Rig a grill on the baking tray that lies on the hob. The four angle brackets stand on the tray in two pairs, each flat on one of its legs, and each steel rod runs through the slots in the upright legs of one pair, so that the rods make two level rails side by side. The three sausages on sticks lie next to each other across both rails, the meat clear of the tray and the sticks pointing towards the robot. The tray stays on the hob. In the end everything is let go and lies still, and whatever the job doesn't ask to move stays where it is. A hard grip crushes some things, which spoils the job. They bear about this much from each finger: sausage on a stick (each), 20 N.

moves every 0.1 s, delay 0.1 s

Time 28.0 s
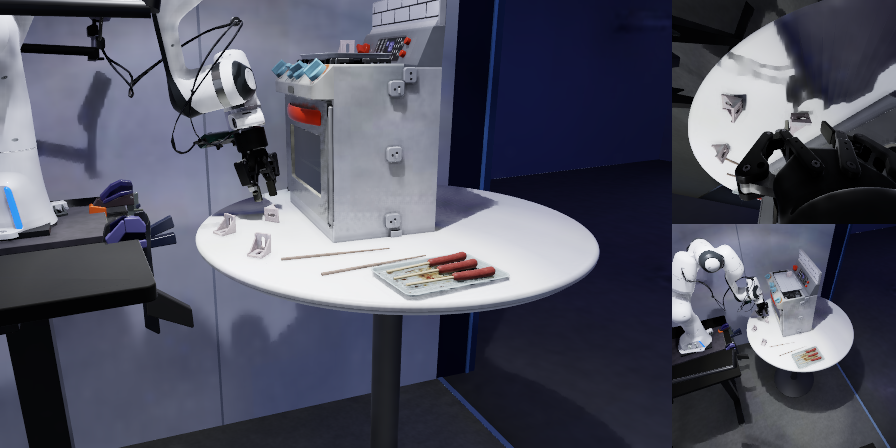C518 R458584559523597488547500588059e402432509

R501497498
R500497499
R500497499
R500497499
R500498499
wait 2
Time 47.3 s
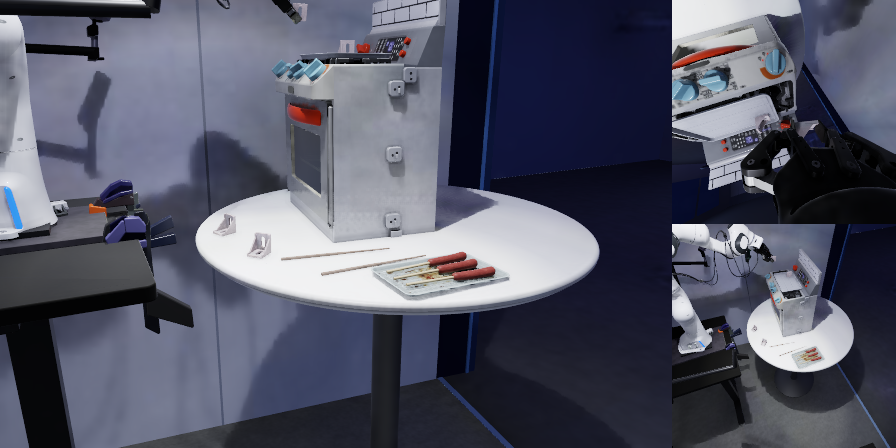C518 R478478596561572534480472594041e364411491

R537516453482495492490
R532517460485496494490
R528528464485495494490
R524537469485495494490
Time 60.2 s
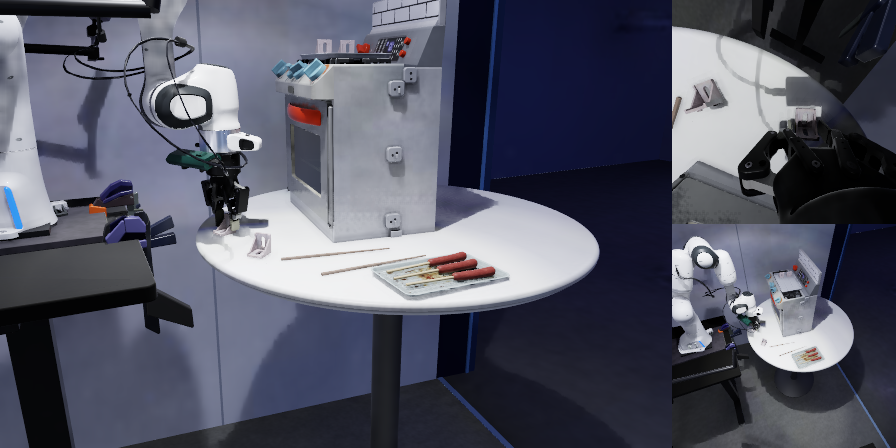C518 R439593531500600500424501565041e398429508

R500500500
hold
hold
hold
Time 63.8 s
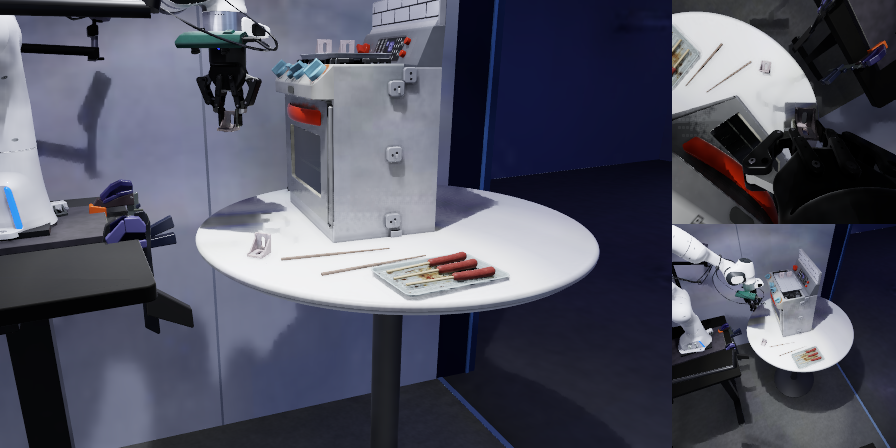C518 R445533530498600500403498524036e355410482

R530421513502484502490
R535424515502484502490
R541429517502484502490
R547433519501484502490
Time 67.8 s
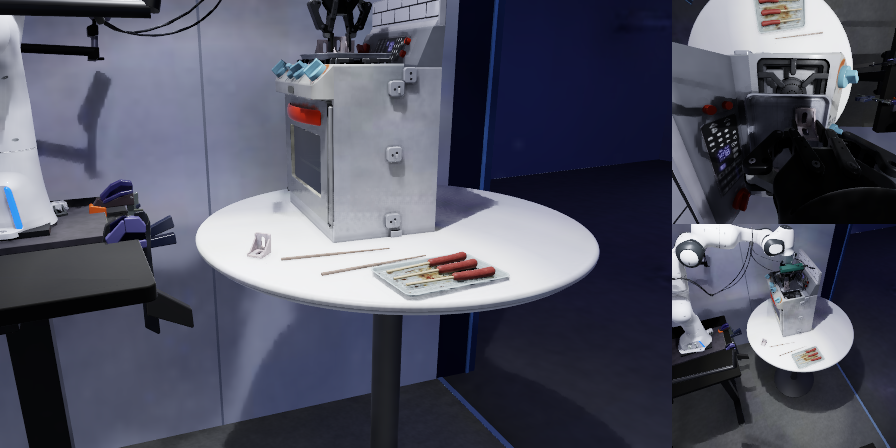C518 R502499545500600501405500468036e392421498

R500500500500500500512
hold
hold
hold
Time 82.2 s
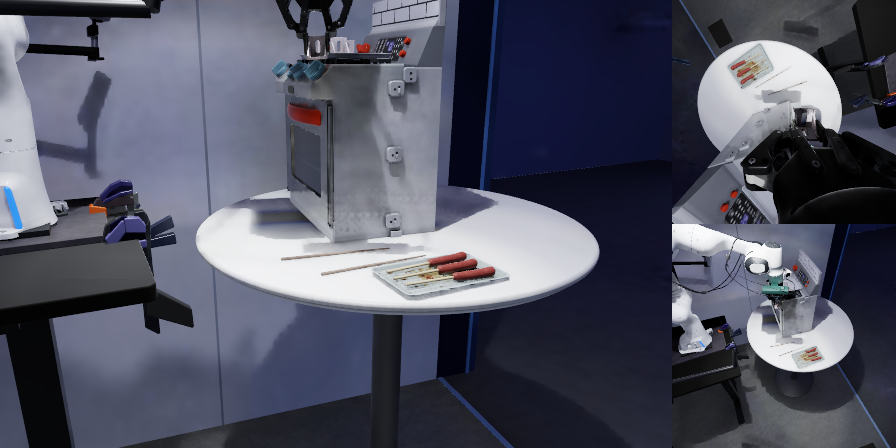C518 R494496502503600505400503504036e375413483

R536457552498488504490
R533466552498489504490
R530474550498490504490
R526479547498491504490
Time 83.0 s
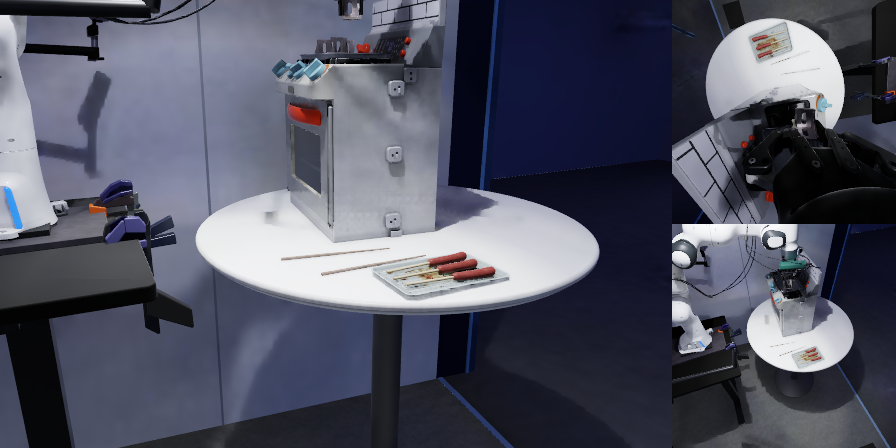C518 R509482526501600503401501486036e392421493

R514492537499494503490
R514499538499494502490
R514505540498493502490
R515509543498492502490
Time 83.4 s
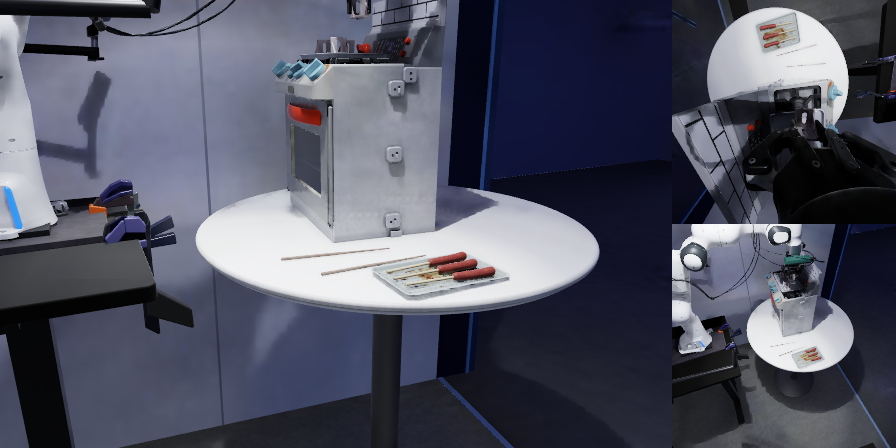C518 R513481537501600503402501479036e399426497

R513517541498491502490
R511523534498492502490
R507522523498494502490
R505520514498495502490
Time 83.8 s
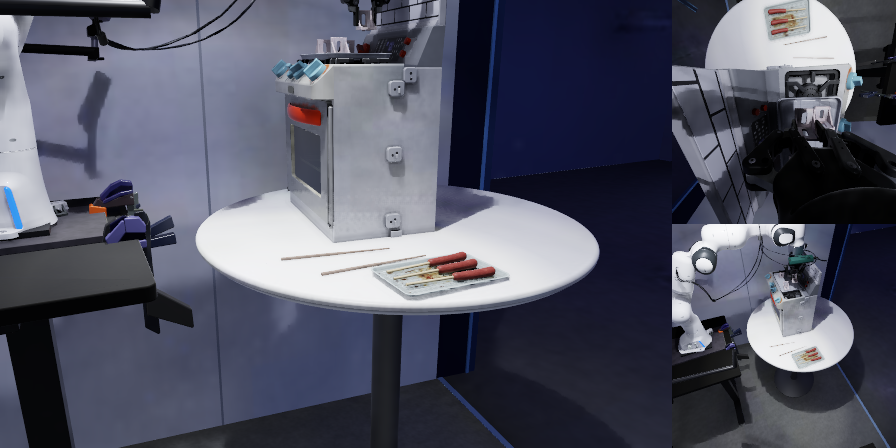C518 R516487547499600503404500472036e405431501

R503516508498496500490
R502512506498497500490
R501511505
R500510505
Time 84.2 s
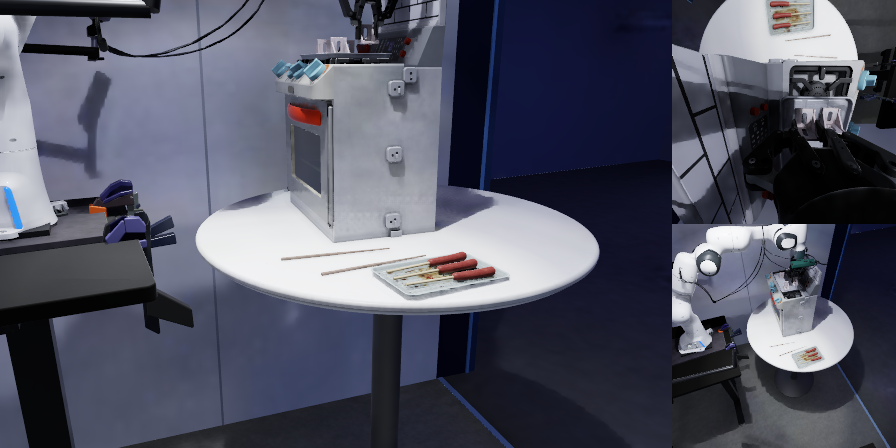C518 R517493548497600502405498468036e407434503

R500510504
R499510504
R498510503
R497508503
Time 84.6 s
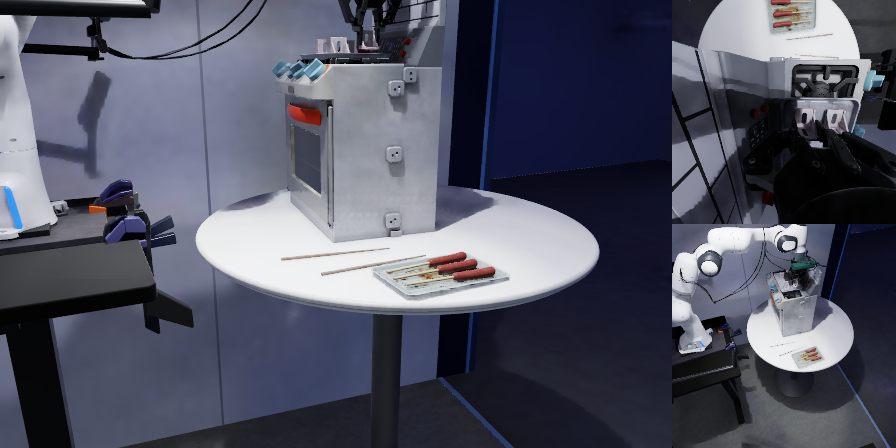C518 R518496549497600502405498468036e408435503

R497507503
R497506503
R496504503
R496503503
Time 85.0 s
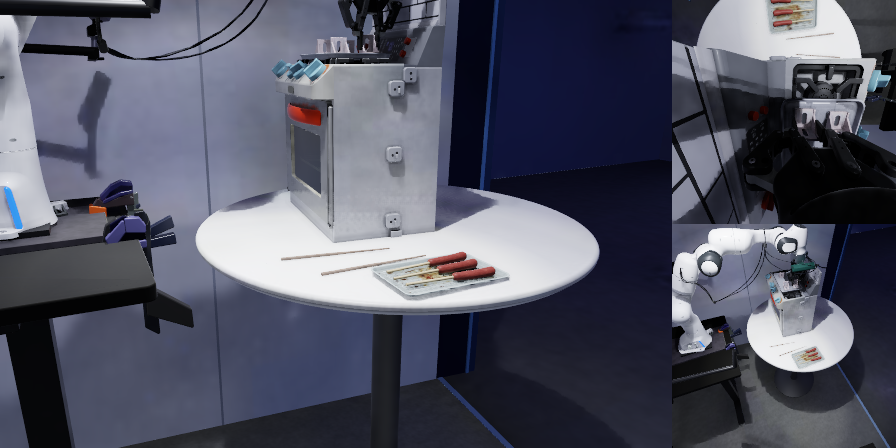C518 R518498549497600502405498468036e408435503

R496501503
R496500503
R496499503
R496499503
R496499502
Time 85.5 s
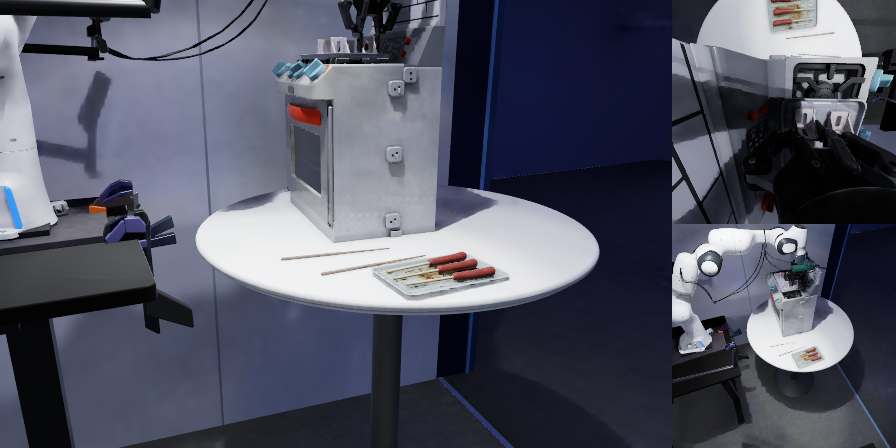C518 R517499550497600502405498468036e408435503

R497499500
R498499497
R499498496
R499498496499502499514
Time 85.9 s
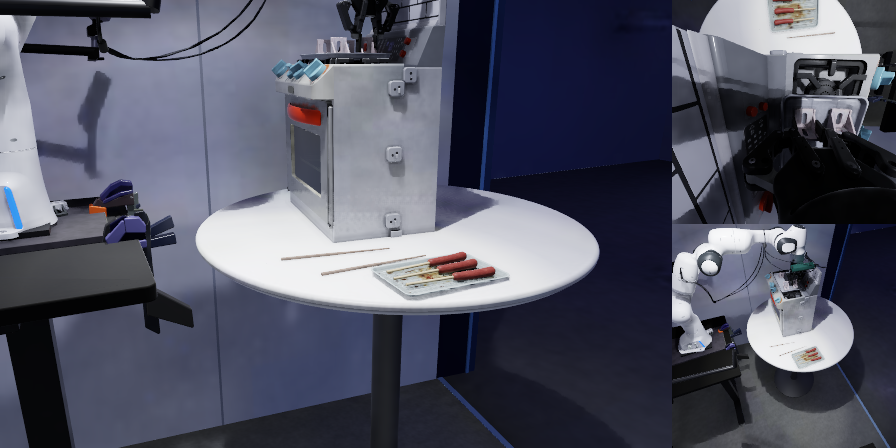C518 R517499550498600501406498467036e407434504

R499498498500502499512
R499499500500501500512
hold
hold
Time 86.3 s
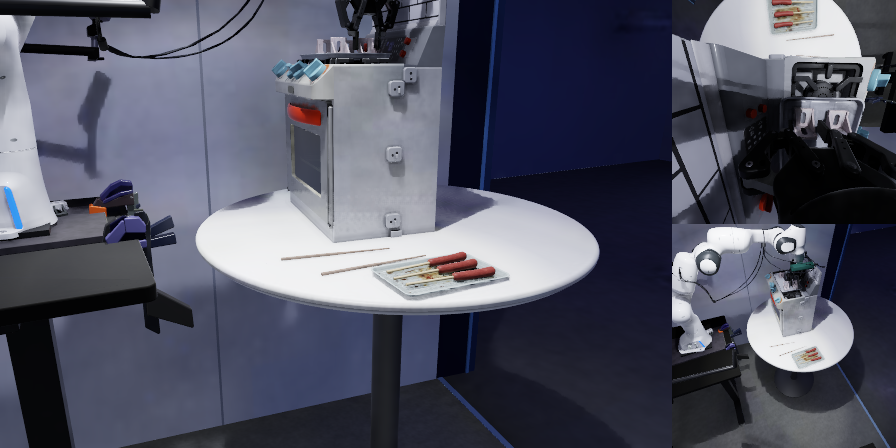C518 R517498549499600501405499468048e406434503

R500502501
hold
hold
hold
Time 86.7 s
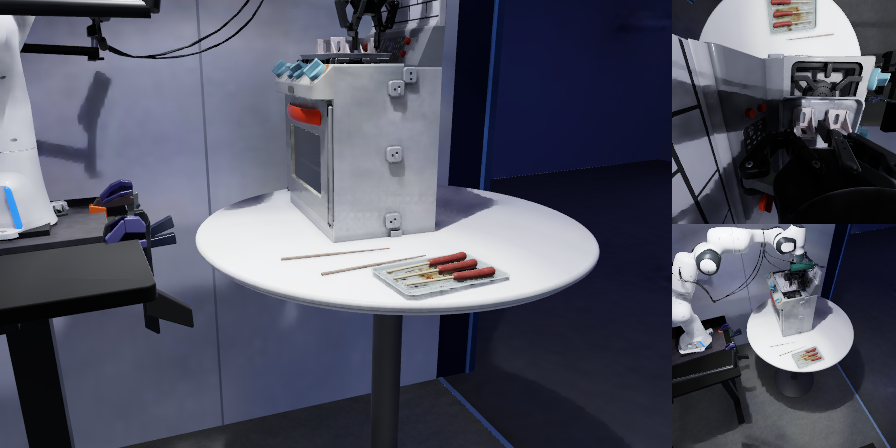C518 R517498549498600501405499468048e406433503

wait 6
R501483500
R501465500
R499460487500505499500
R498463473499510497500
R495472462499514497500
R489483453499515497500
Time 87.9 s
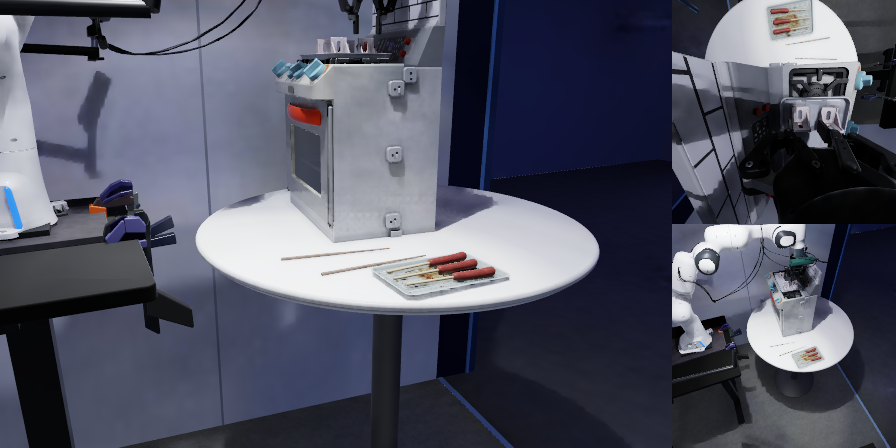C518 R518488545501600500403501475048e404431502

R484492449499516497500
R482498447499516496500
R483500460500512496500
R481505461500512496472
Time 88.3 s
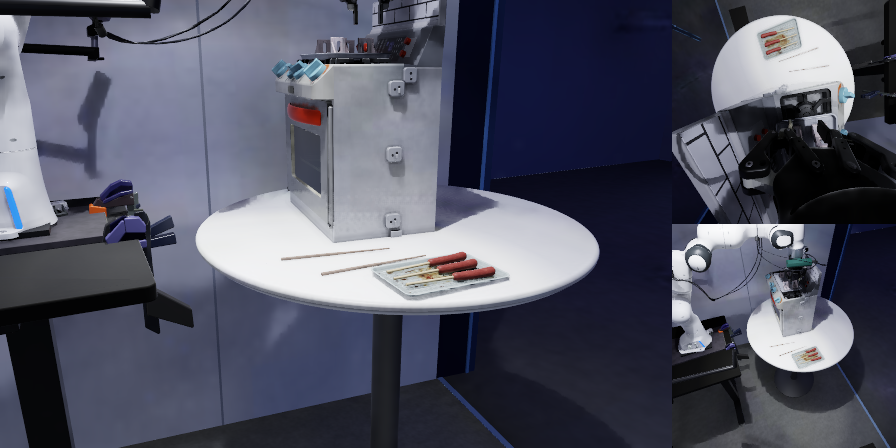C518 R516486531503600498401503491048e399426497

R480508461500514496472
R480511456500515495476
R482509464501512496486
R481512464501512496500
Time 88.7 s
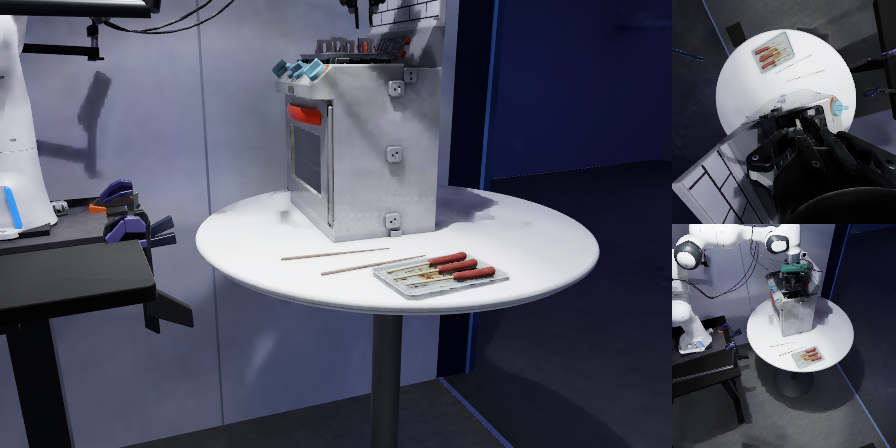C518 R514489520506600497400506504020e393421493

R480516463501513496500
R479520460501515495500
R481517468501511496500
R480521469502512496500
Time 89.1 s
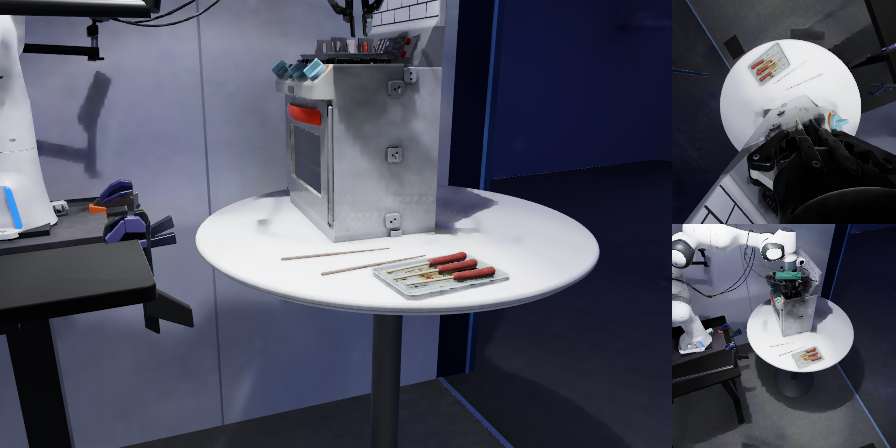C518 R511494509508600496402509518020e387418490

R480524471502513495500
R479530468502515495500
R481524475501511496500
R481527477502512496500
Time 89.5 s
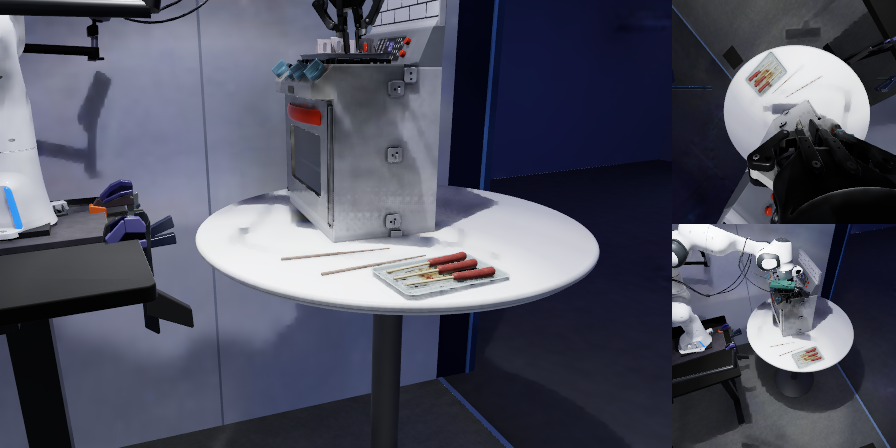C518 R508502501510599496406511531020e384416487

R482530480502513496500
R481536479502515495500
R483529483502511496500
R483531485502512497500
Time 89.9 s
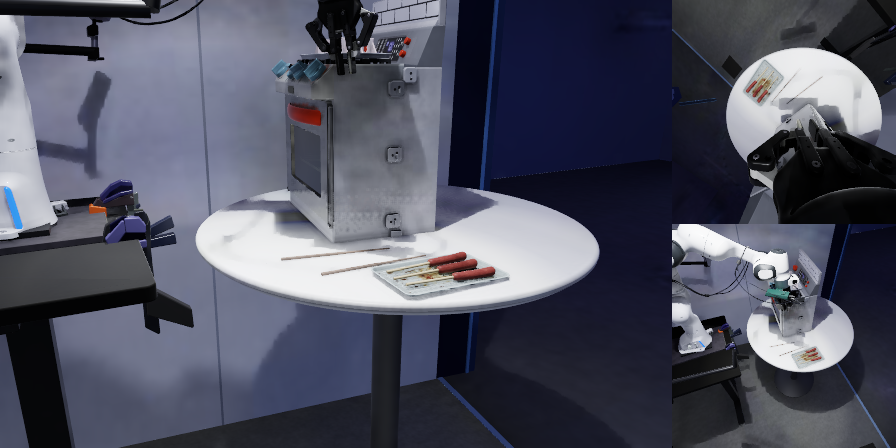C518 R505512496512599496411512544020e382415485

R484533487502513497500
R484538488503515496500
R486531490502511497500
R487535492502512497500
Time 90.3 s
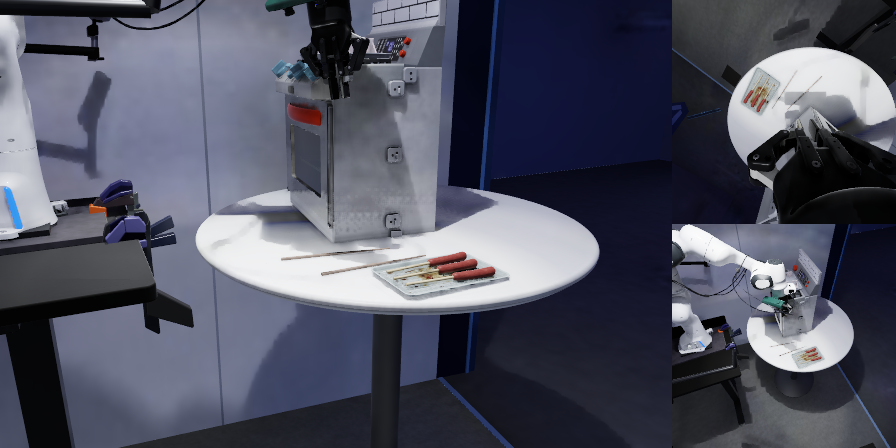C518 R501522492513599497418513555020e382415485

R489538494503513497500
R490545495503515497500
R492537496503512498500
R493539497503513498500
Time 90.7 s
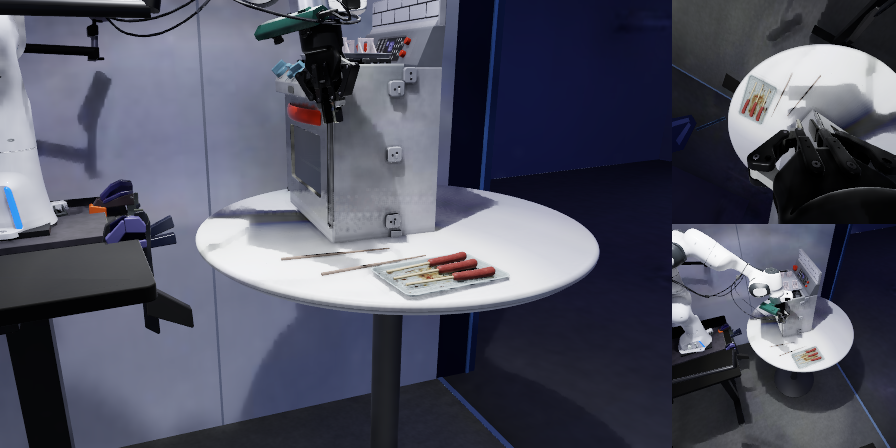C518 R499533491514599496426513566020e384416486

R494540499504514498500
R494545500505516498500
R494537500504512498500
R495540501504513498500
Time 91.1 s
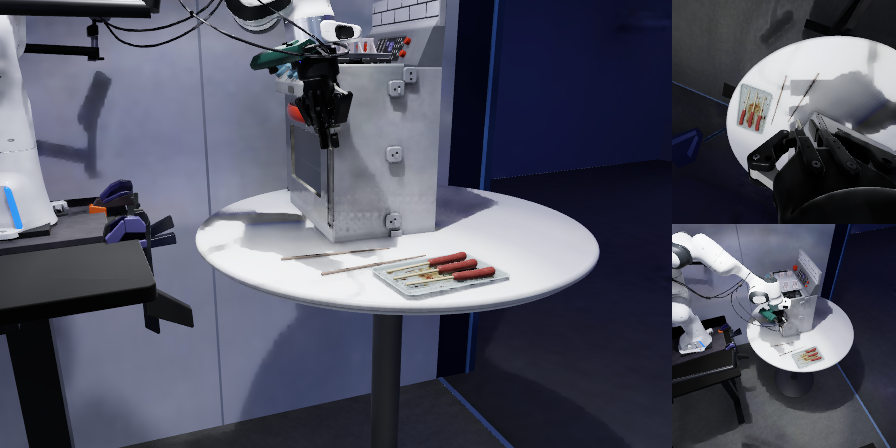C518 R498543491515599497434512574020e388418487

R495541502504514498500
R495546504505516499500
R495537505504512499500
R496539506504512499500
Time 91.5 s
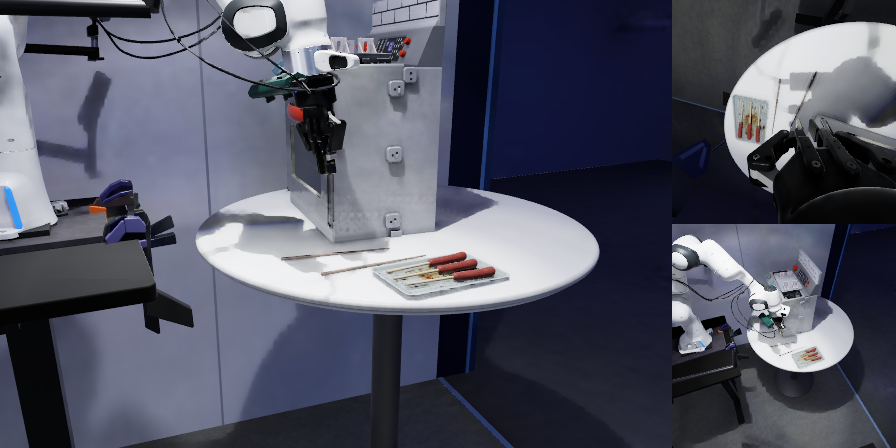C518 R496557491515599498446509584020e395422490

R497541506504514499500
R497546506505516499500
R497536504504512499500
R499536502503511500500
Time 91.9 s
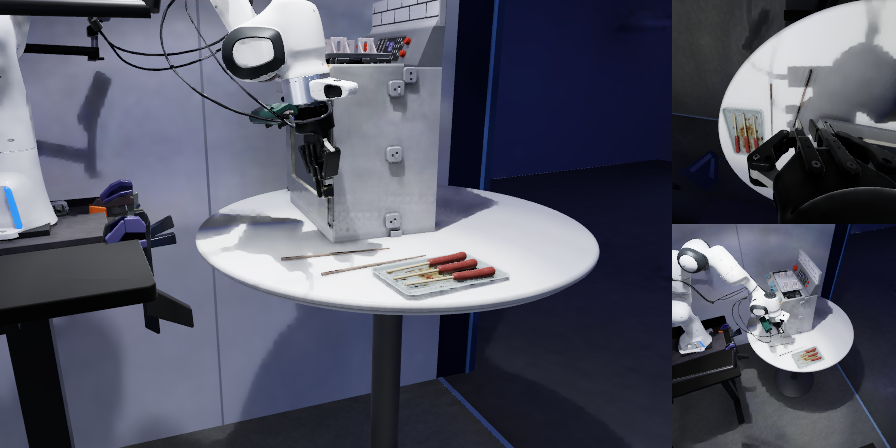C518 R495568492514599500458506590020e401426492

R500531501503511500500
R503529502504511500500
R504522502503508499500
R505520502503507499500
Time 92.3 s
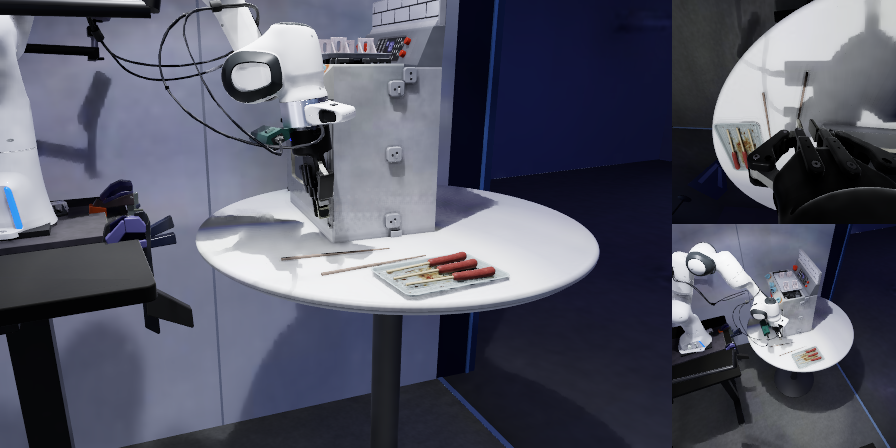C518 R494577493513599500466504594020e406430494

R505517501503506499500
R505515501503505499500
R505514501502504499500
R505511501502503499500
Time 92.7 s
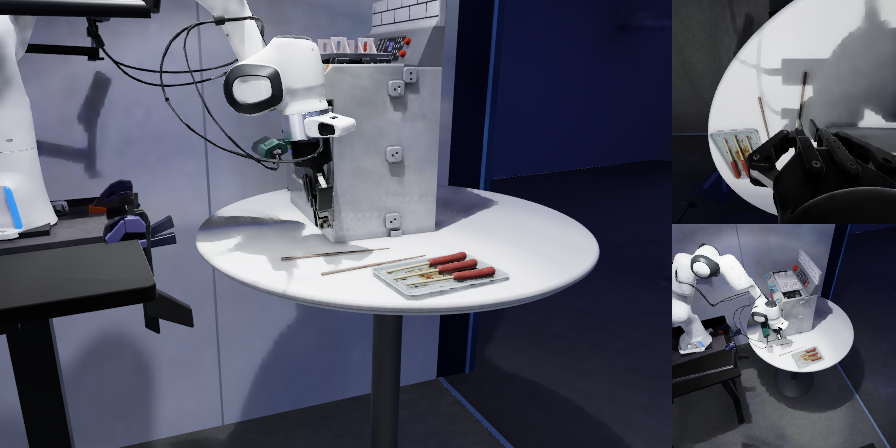C518 R494581493512599501470503595020e409433494

R504510501502503498500
R504510502502502498500
R504510501
R504509501
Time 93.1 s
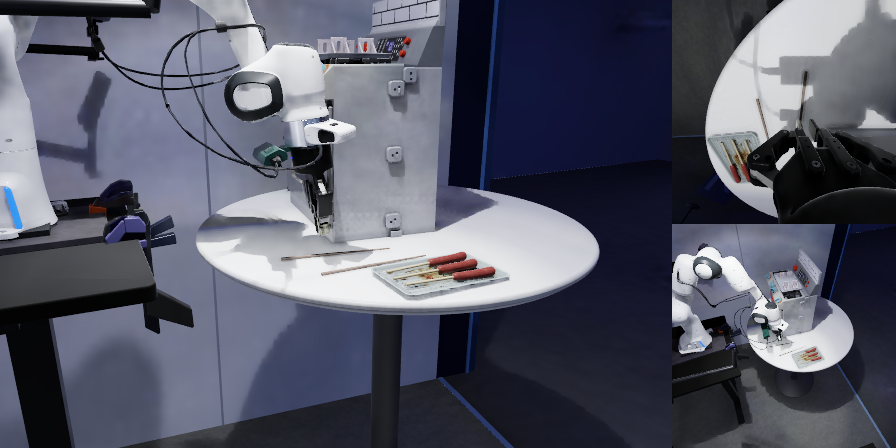C518 R494584493513599501472502596020e411435494

R504506501
R504504501
R504502501
R503501501
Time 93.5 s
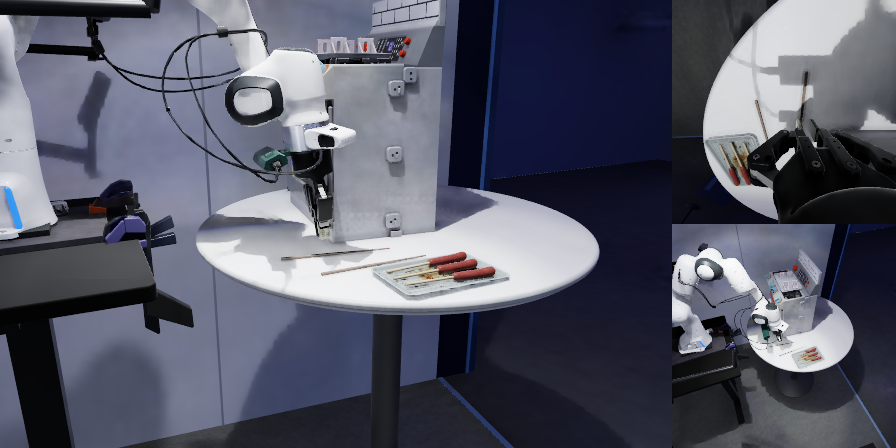C518 R494585493513599501472503596020e412436494

R503501500
R503501500
R502501500
hold
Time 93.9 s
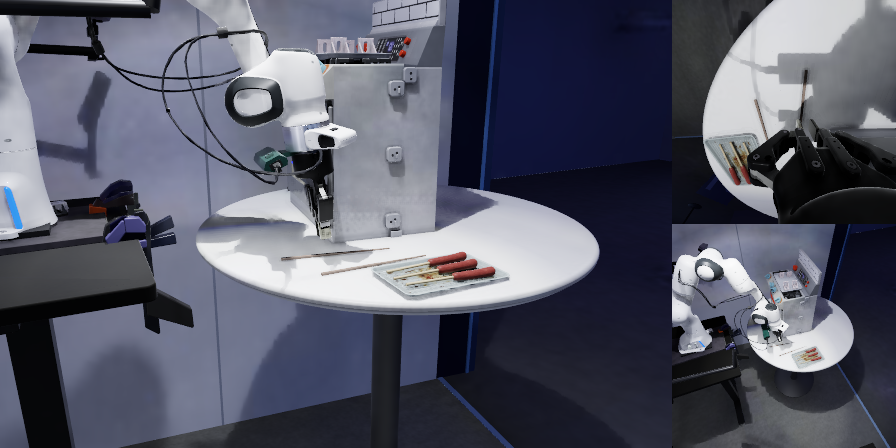C518 R495586493514599502473502596020e412436494

hold
hold
hold
hold
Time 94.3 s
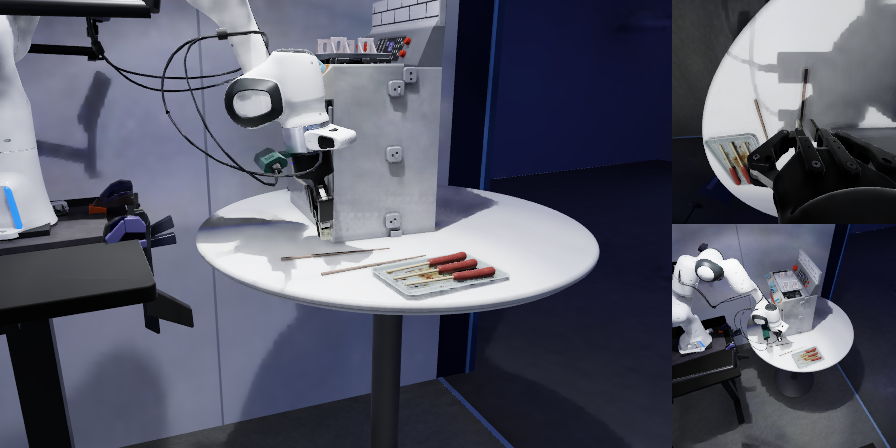C518 R495586493514599502473501596020e413436493

hold
hold
R502507502500500498500
R503513503501499497500
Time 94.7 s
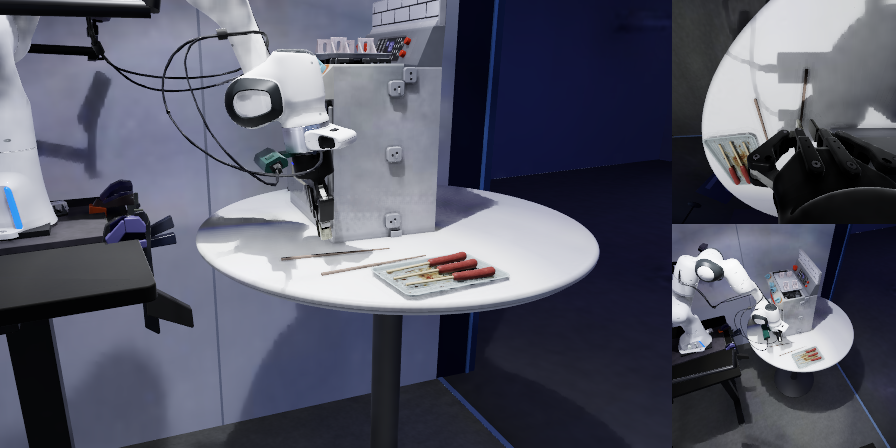C518 R495586493514599502472502596020e413437493

R502513503501499497500
R502516502
R504514500
R505513501
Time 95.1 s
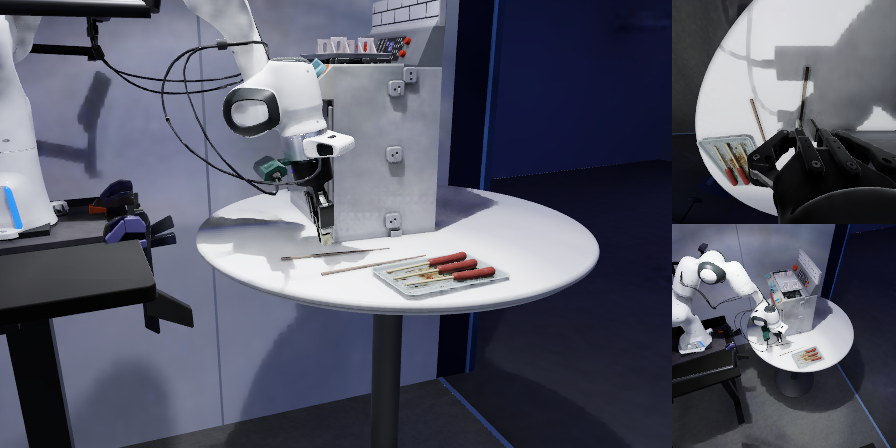C518 R495590494517599503472502596020e415439492

R506511501
R506511502
R506510502
R504508501
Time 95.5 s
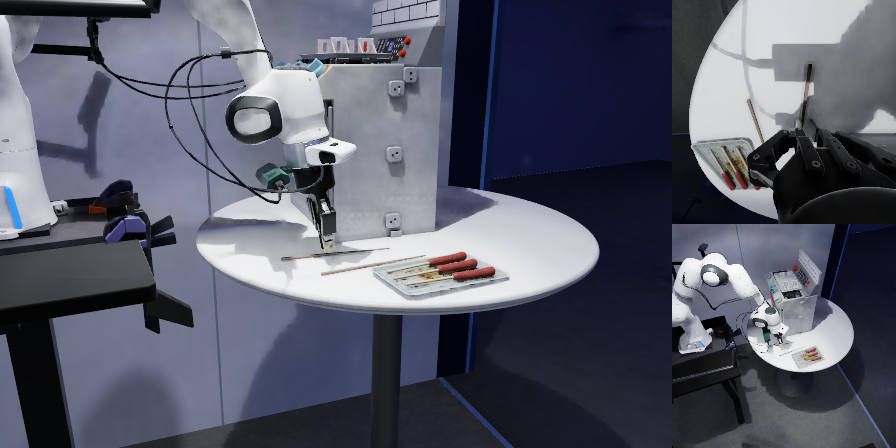C518 R497593494517598503472502596020e417442492

R503506501
R502504500
R501502500
hold
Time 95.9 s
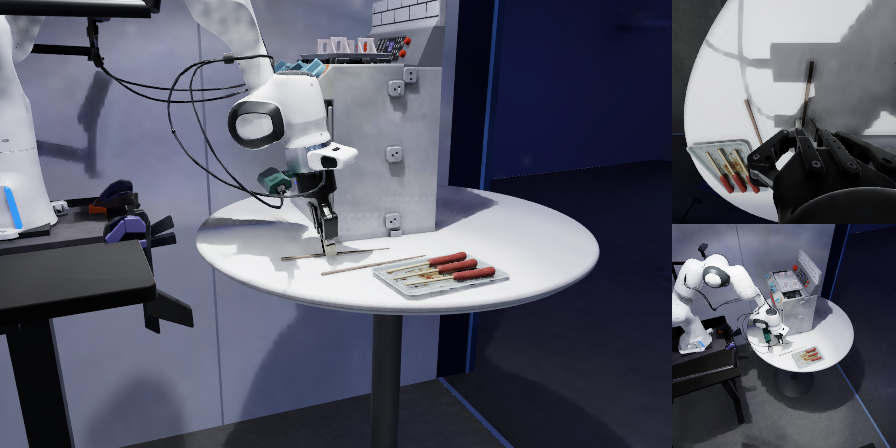C518 R497595494517598503472502596020e418443492

R501501500
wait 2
R500501500500500500491
R500501500500500500491
R500501500500500500494
hold
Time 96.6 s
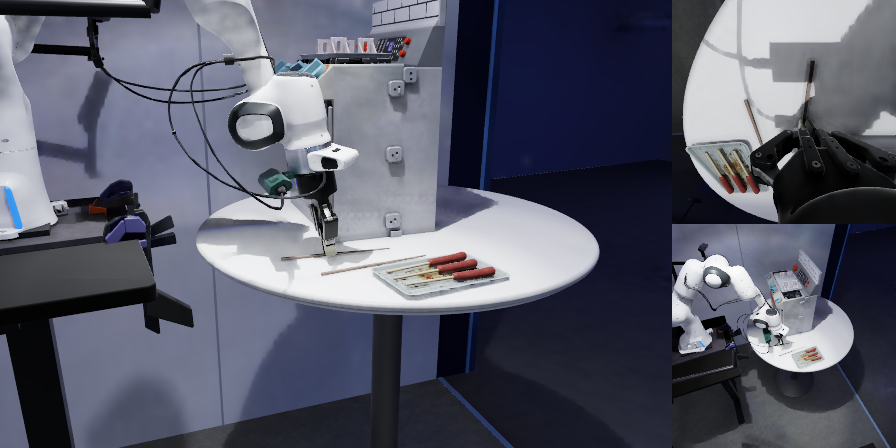C518 R497595494517598504472502596010e419444492

hold
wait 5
R500501500500500500489
R500501500500500500489
R500501500500500500492
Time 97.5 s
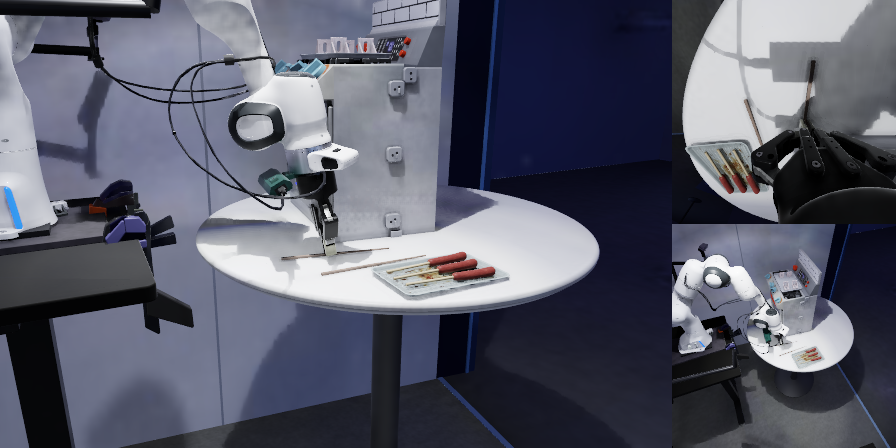C518 R498595494517598504472502596004e419444492

R500501500500500500495
R500501500500500500495
R500501500500500500495
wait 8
R493484497500499501495
R487467494500497501495
R476446490500493502495
R464428486501489503495
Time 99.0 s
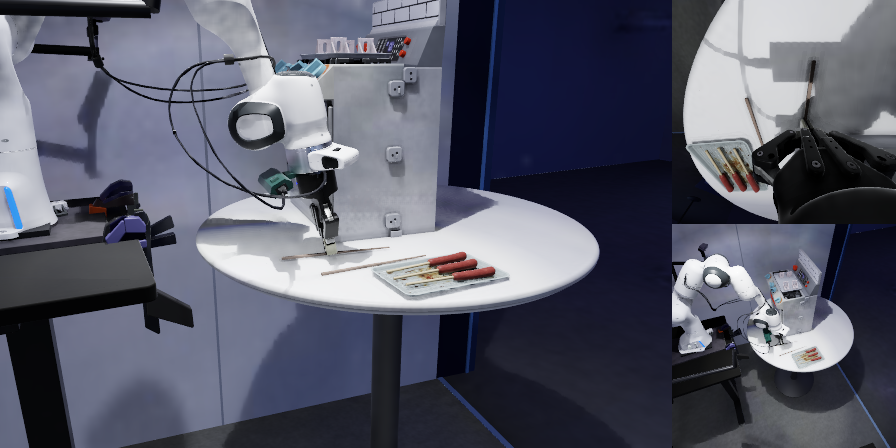C518 R498593494518598504470502595004e416441491

R464436488501491504495
R454431486501490504495
R445430486501488505495
R451446490501490505495
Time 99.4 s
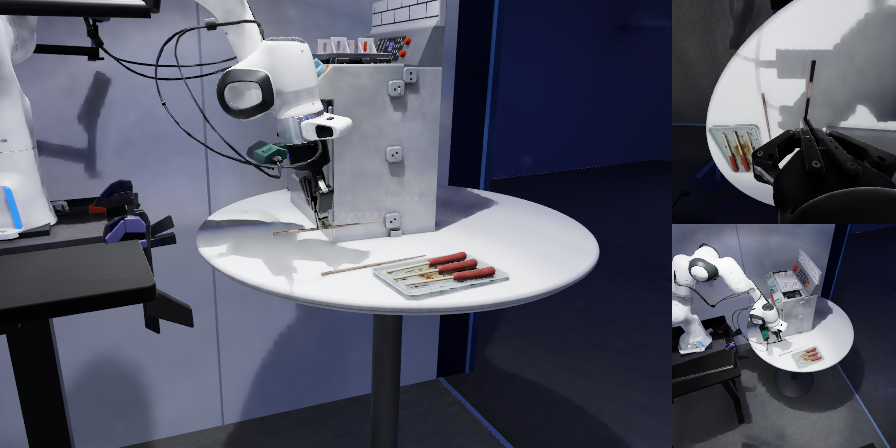C518 R492577490517598506461501592004e406430487

R445441490501489504495
R441438490501487504495
R449450493501490504495
R444444495502489503495
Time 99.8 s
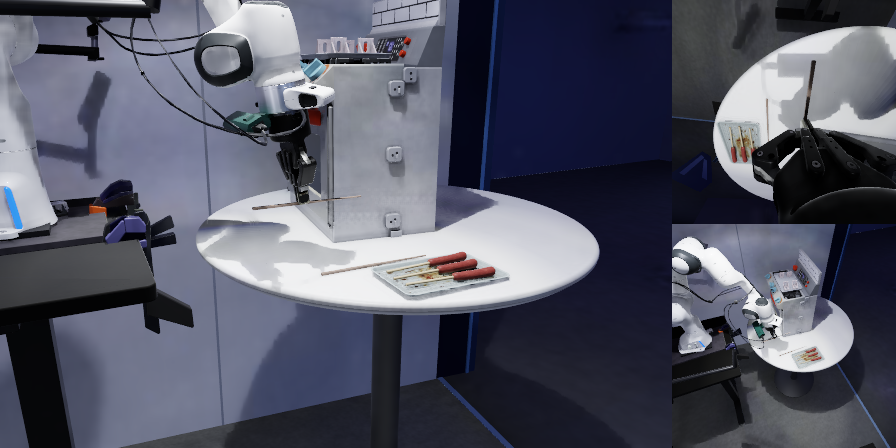C518 R482563487514599509451499587004e392420484

R439439496502487503495
R447451497501490503495
R444444501501489502495
R440440504502488502495
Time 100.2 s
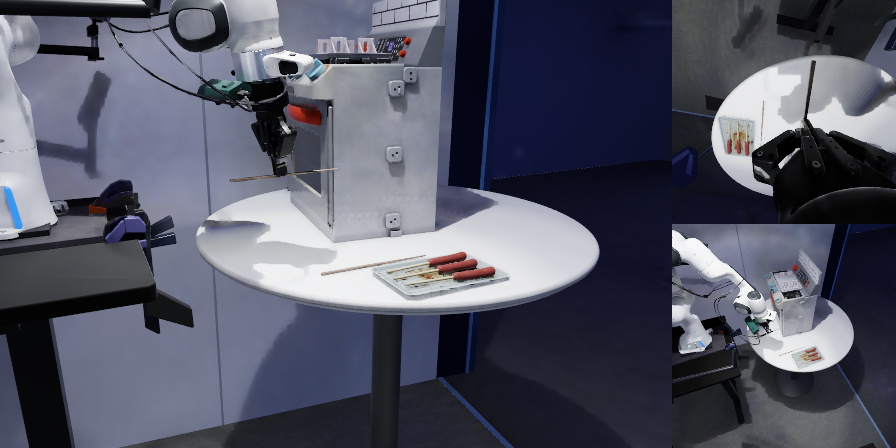C518 R473550486512599512443497582004e375413481

R437434512502485502495
R447447509502489501495
R447445514502488501495
R450445524502487501495
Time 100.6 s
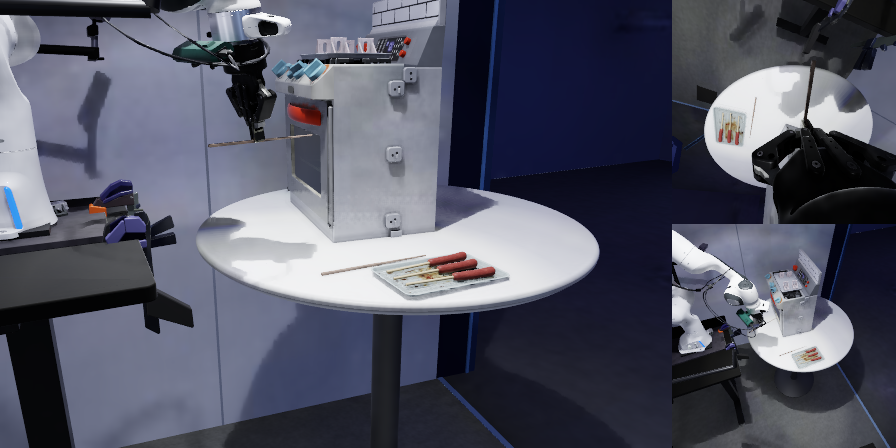C518 R463535490510598516433495574004e356410480

R451441535502485501495
R458439547503484500495
R463440554503483499495
R472444559504483499495
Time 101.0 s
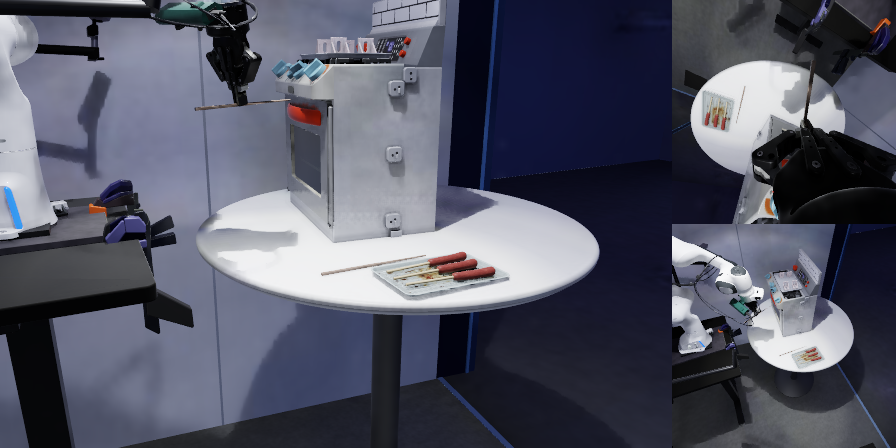C518 R455518502508598520422493563004e340411478

R480447562504483499495
R487456557504485500495
R492464551504487501495
R495471545504488501495
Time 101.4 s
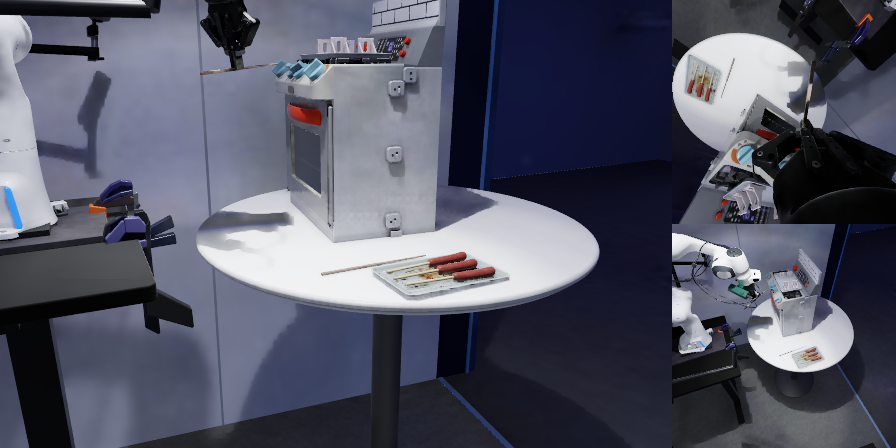C518 R453504520509596525413495549004e334412475

R495480532503491502495
R498482532502491502495
R500482534502491502495
R502480540502490502495
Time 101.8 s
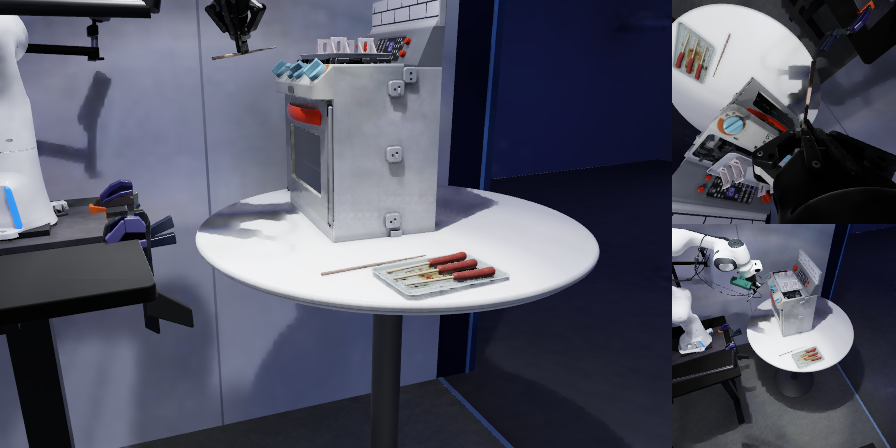C518 R454498530508595529409496541004e337411475

R500483532502492503495
R501483533502492502495
R503483534502491502495
R505481539503490501495
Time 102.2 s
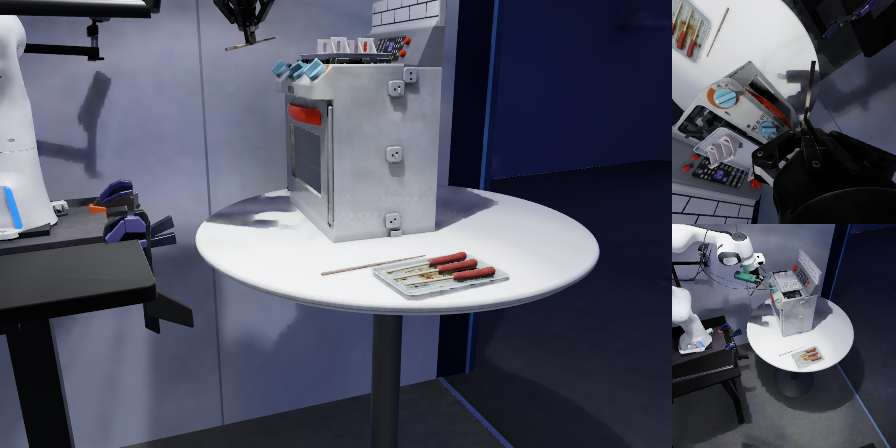C518 R457493541508594532406496533004e342410477

R502484532502491502495
R504484534502491501495
R506484535502491501495
R508482539503490500495
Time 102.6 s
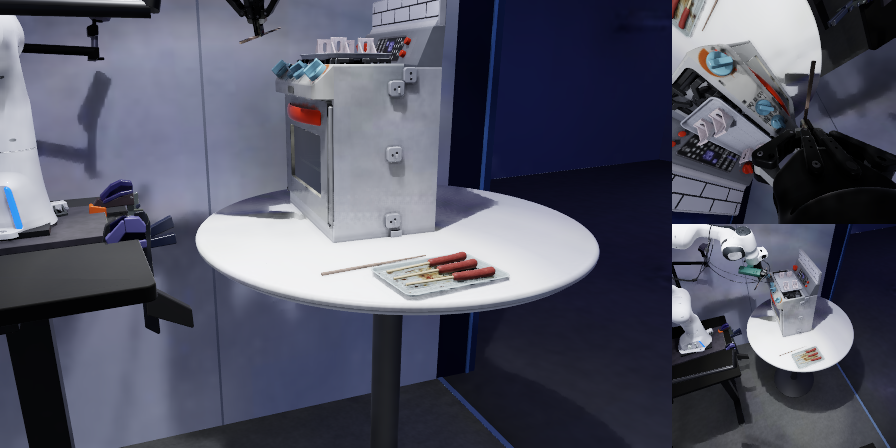C518 R460489552507593535403498524004e348410479

R505485532502492501495
R507486533502491500495
R509485535502491500495
R511483539503490499495
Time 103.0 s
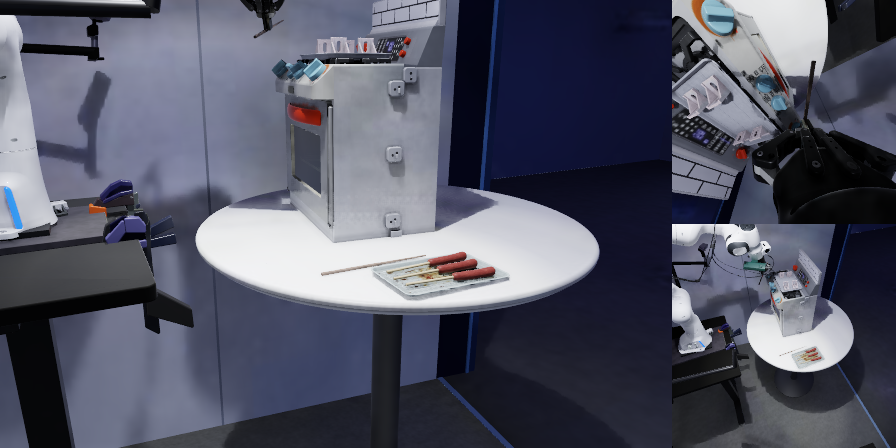C518 R464485563506592539401500516004e354410482

R509486532502492500495
R511486534502491499495
R512486535502491498495
R514484540503490498495
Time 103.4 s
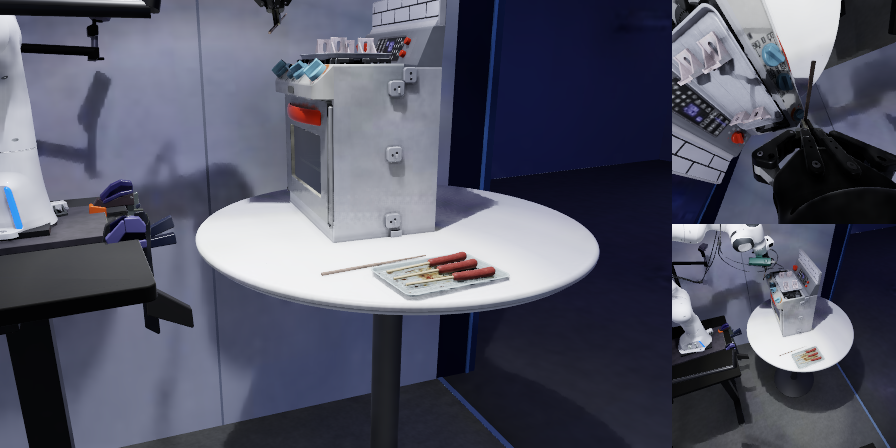C518 R468482573506590542400503507004e361410486

R511486533502492498495
R513487535502491498495
R515487536502491497495
R517485541503490496495
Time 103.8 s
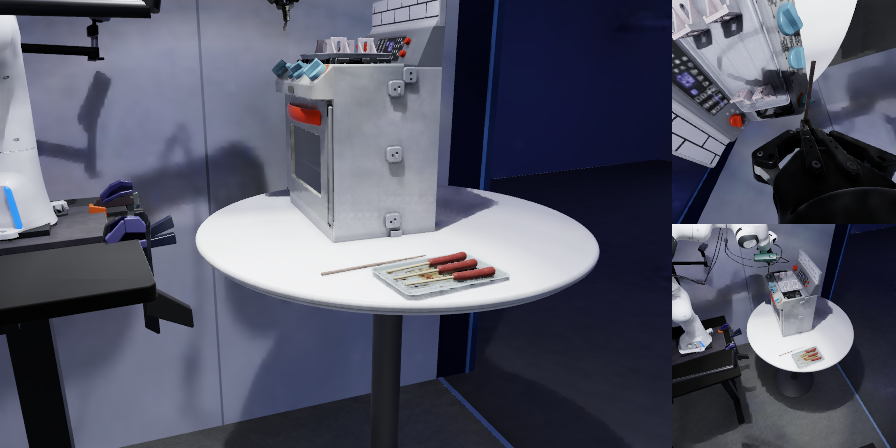C518 R472479584505589545400507498004e368411490

R514487534503492497495
R516488535503492497495
R518488537503491496495
R521487542503490495495
